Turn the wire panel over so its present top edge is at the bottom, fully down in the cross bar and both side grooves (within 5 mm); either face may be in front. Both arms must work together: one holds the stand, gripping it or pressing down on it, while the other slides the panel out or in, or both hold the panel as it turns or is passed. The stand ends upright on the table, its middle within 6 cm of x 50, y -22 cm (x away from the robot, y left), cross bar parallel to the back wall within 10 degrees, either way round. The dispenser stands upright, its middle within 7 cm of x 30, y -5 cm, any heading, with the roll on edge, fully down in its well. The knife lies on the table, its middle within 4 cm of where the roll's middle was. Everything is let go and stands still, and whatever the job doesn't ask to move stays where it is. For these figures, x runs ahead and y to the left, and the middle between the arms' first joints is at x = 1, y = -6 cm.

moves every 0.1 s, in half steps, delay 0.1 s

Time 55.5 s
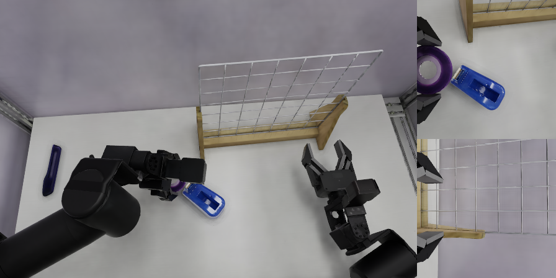C568 R570670316488509599599500512070e613636191 L481681295534593512494515401069e406630229

L519496485506476467490
L519500487506478466490
L517504485506478466490
L515504486506478467490
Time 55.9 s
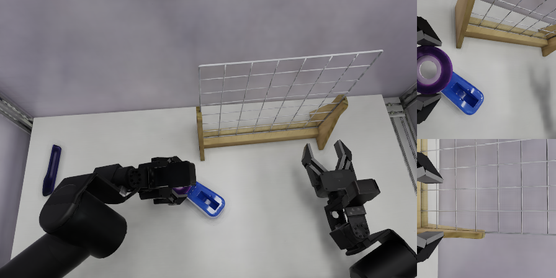C568 R570670316488509599599500512070e613636191 L485680294552582524514520403069e405635216

L519504485506478466490
L519504487506478466490
L517506485504476466490
L515508486504476466490
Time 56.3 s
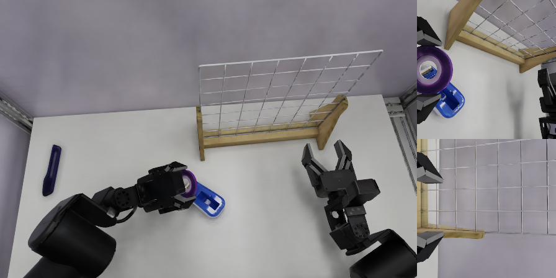C568 R570670316488509599599500512070e613636191 L489679292565566538534519408069e408638200

L517508485504478466490
L515508486504478468490
L515506486506476467490
L517508485506476466490
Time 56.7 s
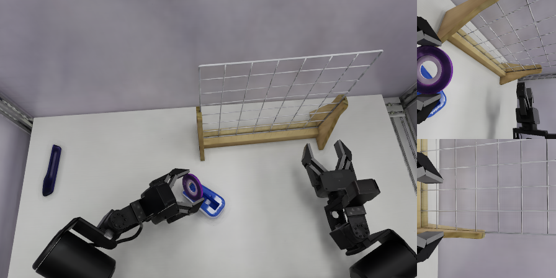C568 R570670316488509599599500512070e613636191 L493679290572546552552514416069e415641187

L517510485504478466490
L515510486504478466490
L515508488504476466490
L515510486504476466490
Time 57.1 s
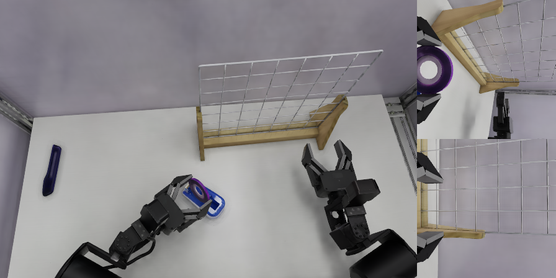C568 R570670316488509599599500512070e613636191 L497679289571525565567504426069e425643177

L517508485504478466490
L519512485504478468490
L516522490504482474490
L514534490501488479490
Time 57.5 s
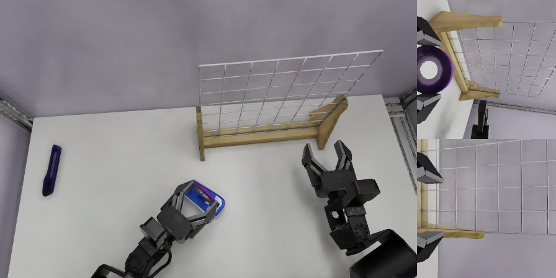C568 R570670316488509599599500512070e613636191 L500680287565507576576491436069e435646172

L507536494499494490490
L503532497
L502524500
L502518500
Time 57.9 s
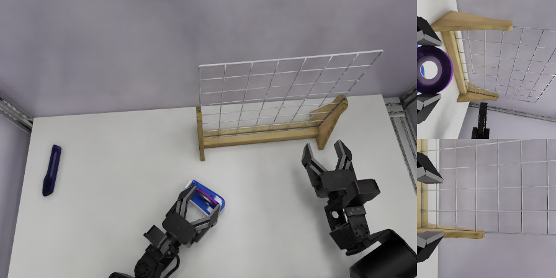C568 R570670316488509599599500512070e613636191 L501686286563504578578488438069e440648173

L502516500
L502510500e490502511
L504510499e489502513
L501512498
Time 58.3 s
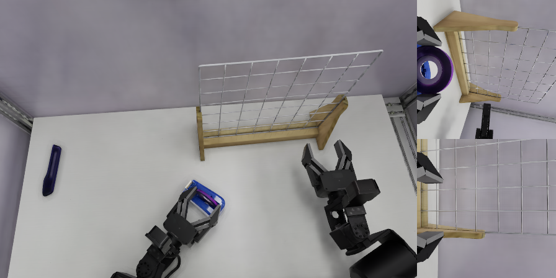C568 R570670316488509599599500512070e613636191 L501688286563504578578488438069e440649174

L501516498
L500510500
hold
hold
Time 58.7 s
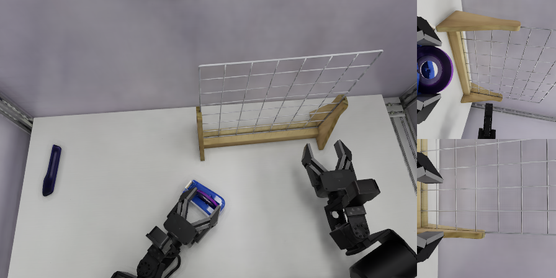C568 R570670316488509599599500512070e613636191 L501690286563504578577488438069e440649175

hold
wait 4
L501502498500500500514
L501502498500500500514
L500502500500500500512
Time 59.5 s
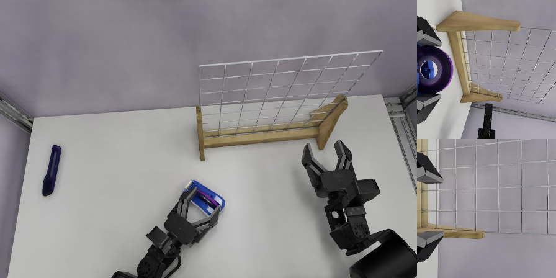C568 R570670316488509599599500512070e613636191 L501690286563503578577488438077e440649175

hold
hold
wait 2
L489488488
L480476476
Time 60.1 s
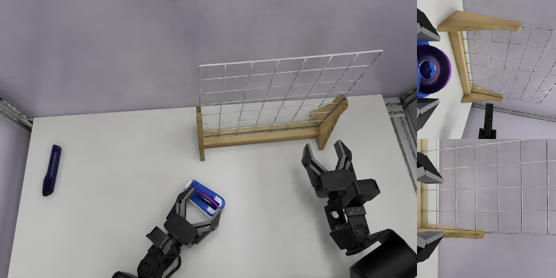C568 R570670316488509599599500512070e613636191 L501690285563503578577488438081e438648174

L455458468497494503500
L438446466493490506500
L428454477492488508500
L428468491492488510500
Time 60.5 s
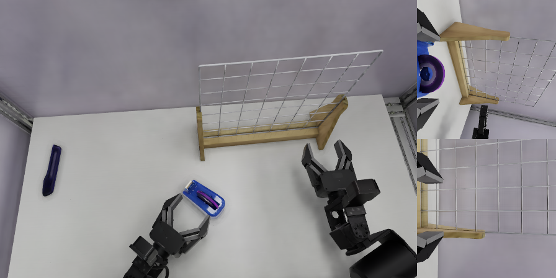C568 R570670316488509599599500512070e613636191 L490682280558509581581488443081e431641166

L429474497492488510500
L429486504492486510496
L426498508492486510500
L425502513492488508500
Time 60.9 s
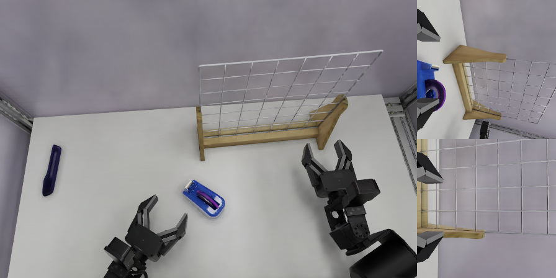C568 R570670316488509599599500512070e613636191 L475680281549518585587490452078e424634161

L447500509494492508500
L447500509494490508500
L436502510494488508500e491486490
L425502513492488510500
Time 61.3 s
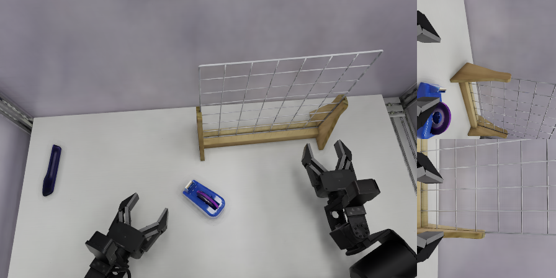C568 R570670316488509599599500512070e613636191 L463681283542525587591492459078e421631160

L445500510496490507500
L445498512496490507494
L435504512492488508494
L425502515492488510495
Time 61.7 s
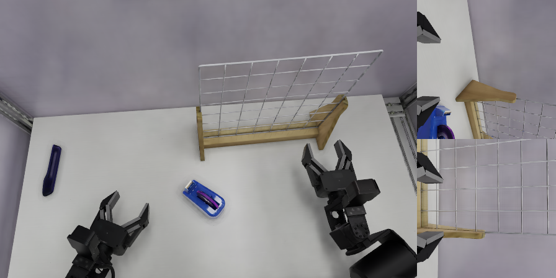C568 R570670316488509599599500512070e613636191 L451682285533532589594495467073e419629160

L447498509496492507500
L445500510496490507500
L435502512492488508500
L425502515492488510500
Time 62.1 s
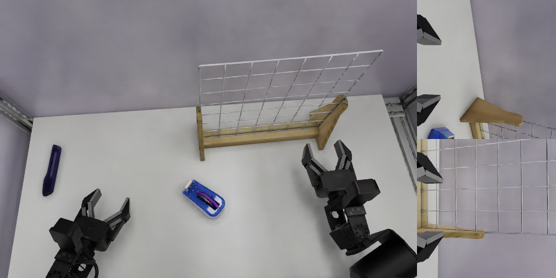C568 R570670316488509599599500512070e613636191 L438684287524538589597498475072e416627160

L447498511496492509500e496498501
L445500510494490508494e499500502
L433502513492488508494
L424496519494486510495
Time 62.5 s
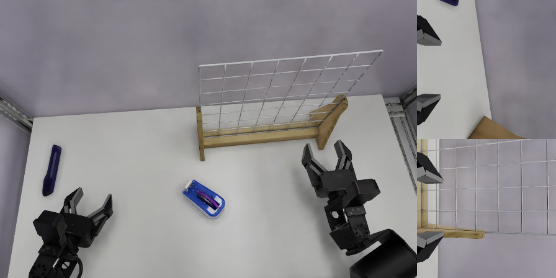C568 R570670316488509599599500512070e613636191 L426685289515545588598502482068e415626161

L446496514496490507500
L445500512496492507500
L434502515494490510500
L422502518493486512500
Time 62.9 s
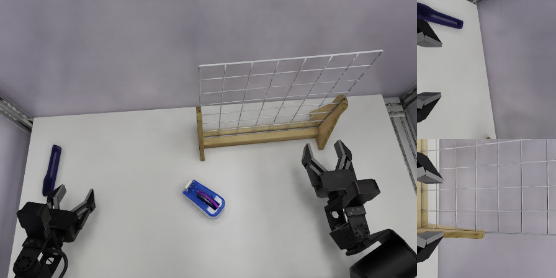C568 R570670316488509599599500512070e613636191 L414686291506549587599507489066e413626163

L444498514494490508500
L450496513496492507494
L447498511496492507494
L449498511496492507495
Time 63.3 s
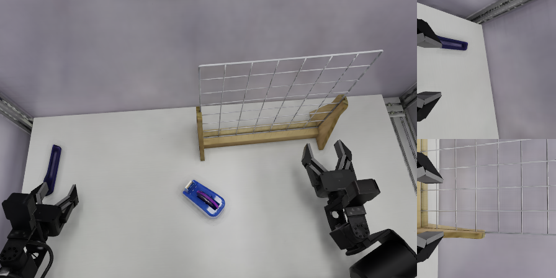C568 R570670316488509599599500512070e613636191 L403687293498554584599512495062e410626166

L459498510497492505500
L468496510497494505500
L475496508
L479494507499498504500e501506506
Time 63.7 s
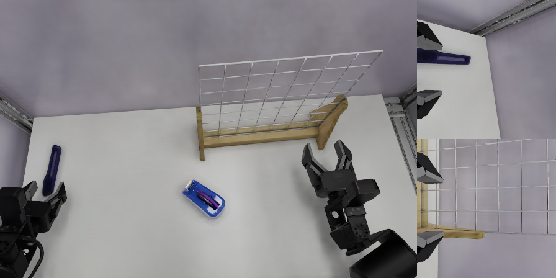C568 R570670316488509599599500512070e613636191 L396688294493556583599515499060e409627169

L483498504e503506503
L485496506500496502500
L483496504
L483496504499496502500
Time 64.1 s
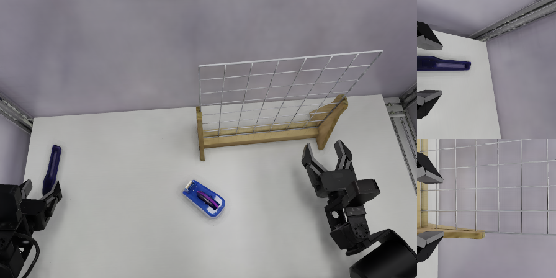C568 R570670316488509599599500512070e613636191 L393688295490556582599516501060e409627170

L484498504
L491494506
L495494503
L499494502
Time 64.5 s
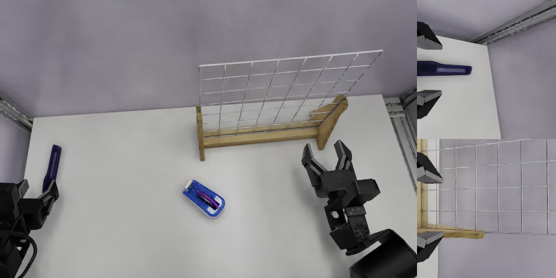C568 R570670316488509599599500512070e613636191 L391688295489557581599517502060e408628170

L499496502
L499496502
L499496502
L500496502
L500496502
L500496502
L500496502
L500496502
L500496502
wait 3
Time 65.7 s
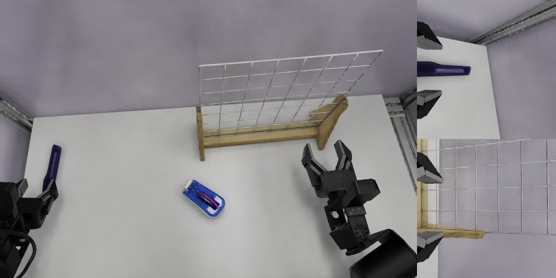C568 R570670316488509599599500512070e613636191 L391688295489557582599517502060e408628172

hold
L495516522500502500495
L491530546500502500495
L492540560500504500492
L494540559500504500494
L496530540
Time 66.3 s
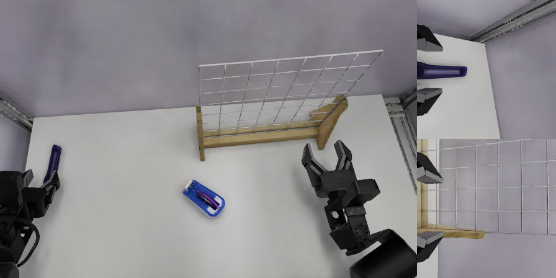C568 R570670316488509599599500512070e613636191 L389694305490557582599517500052e407632179

L500528525
L500534516
L502532510
L503524505
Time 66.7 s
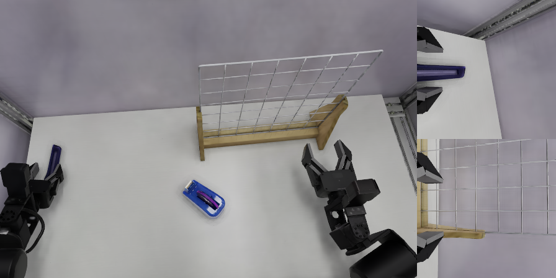C568 R570670316488509599599500512070e613636191 L389700309490557582598517500051e408635185

L503512503500502500460
L504508501500502498460
L502504500500500500460
L502504500500500500474
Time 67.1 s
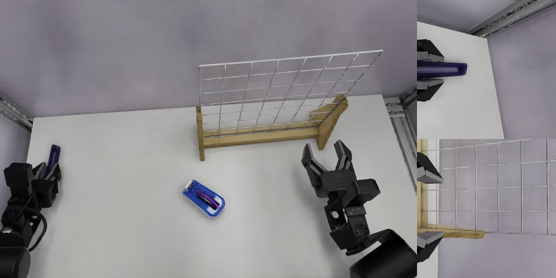C568 R570670316488509599599500512070e613636191 L389701309491557582598517499027e408636186

L502504500500500500474
L504504499500500500474
L505488497
L509474496
L505468497
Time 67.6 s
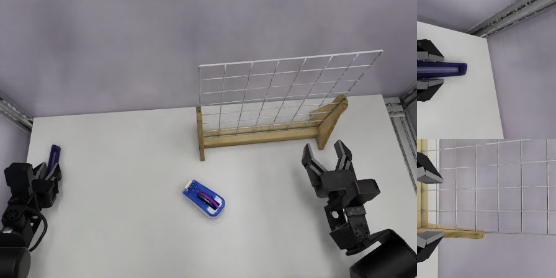C568 R570670316488509599599500512070e613636191 L390699309490557582599517499027e408635185

L505472495
L503484495
L501496498
hold
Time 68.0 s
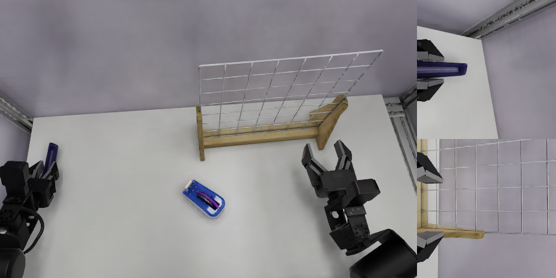C568 R570670316488509599599500512070e613636191 L390695309491557582598517499027e407634183

hold
L529502493
L556502486
L578506480
L579510478
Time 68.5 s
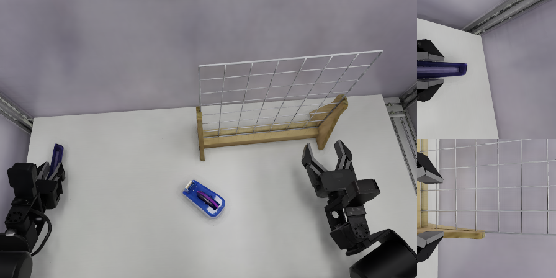C568 R570670316488509599599500512070e613636191 L398695307490556582598518500027e409634181

L572510482
L566516483
L560522485
L544528487
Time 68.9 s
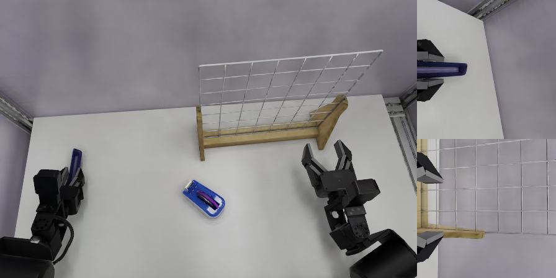C568 R570670316488509599599500512070e613636191 L410697303490557582598518500027e412636178

L527526493
L512518497
L506510500
L502502501500500498526
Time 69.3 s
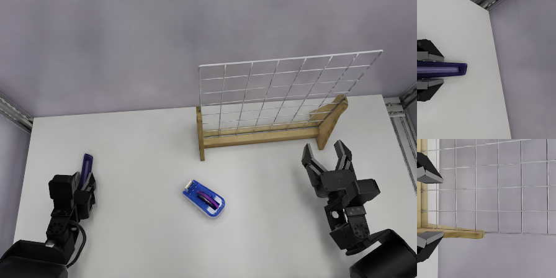C568 R570670316488509599599500512070e613636191 L414701302490557582598518499027e414638178

L502502500500500498526
L502502500500500500522
L502500500500500500507
hold
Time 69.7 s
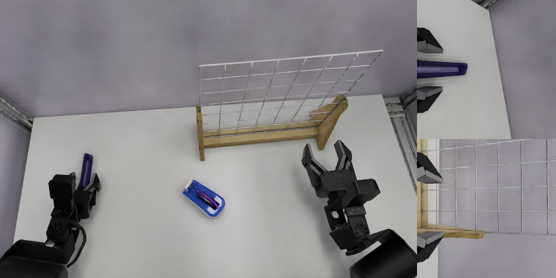C568 R570670316488509599599500512070e613636191 L414701302491557582598517499050e414638178

hold
hold
L502476500500500500508
L500448500500500500508
L497420503502500501517
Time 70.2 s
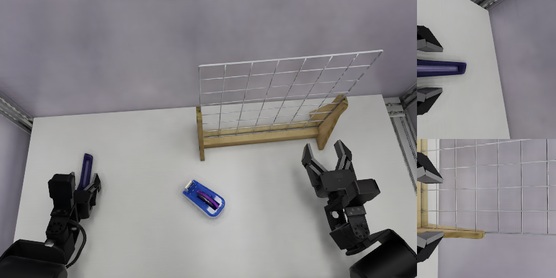C568 R570670316488509599599500512070e613636191 L414696302491557581599517499057e413636177

L498408500502500501514
L498426500502502500513
L497446503500502502507e499496494
L498476500e503502497
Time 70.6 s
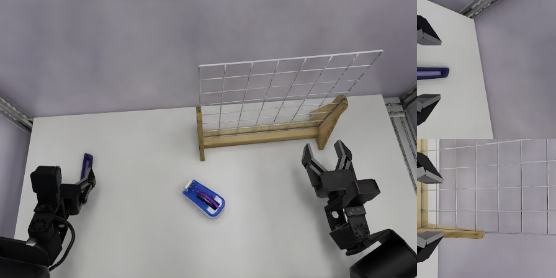C568 R570670316488509599599500512070e613636191 L414683302491557581598517499073e411633175

L500488502
hold
hold
hold
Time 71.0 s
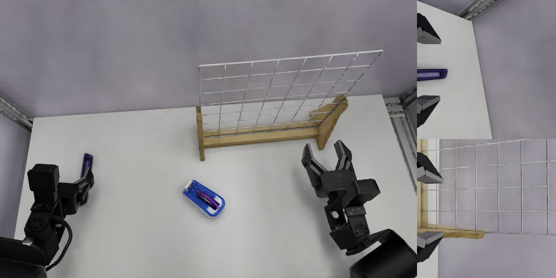C568 R570670316488509599599500512070e613636191 L414681302491557582598518499074e411634175

hold
hold
hold
hold
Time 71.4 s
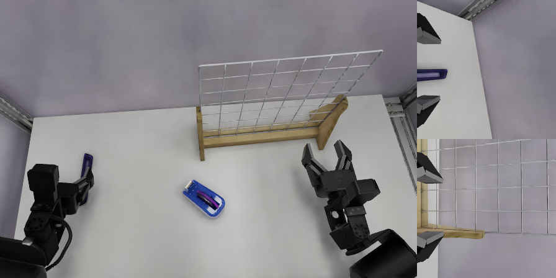C568 R570670316488509599599500512070e613636191 L414681303491557582598518499074e411634175

hold
hold
hold
hold
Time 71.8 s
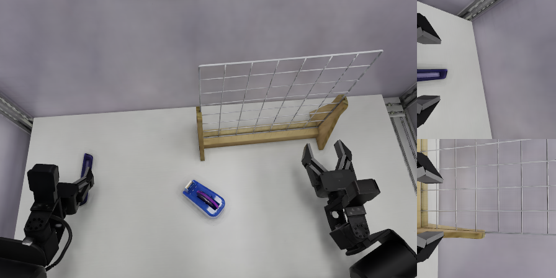C568 R570670316488509599599500512070e613636191 L414681303491557582598518499074e411634175

hold
hold
hold
hold
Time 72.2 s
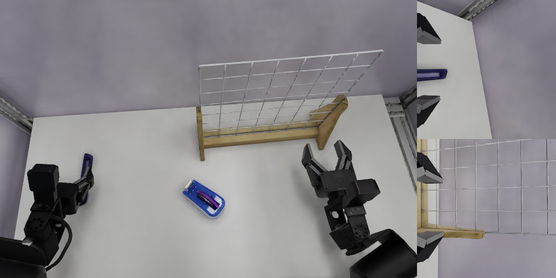C568 R570670316488509599599500512070e613636191 L414681303491557582598518499074e411634175

done
